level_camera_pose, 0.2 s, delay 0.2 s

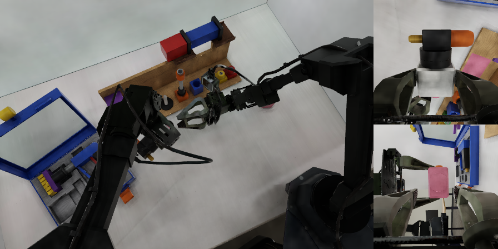R -20 612 242, -94 1 -35, 2 100 -3, 55. L -86 607 200, 1 100 -1, -73 1 68, 58. Camera 763, -1 94 35, 100 1 0
R495653311406501465502600497055 L479652300501600499427501568058

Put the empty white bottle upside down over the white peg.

R495653311406501465502600497054 L479651301501600501427500568016
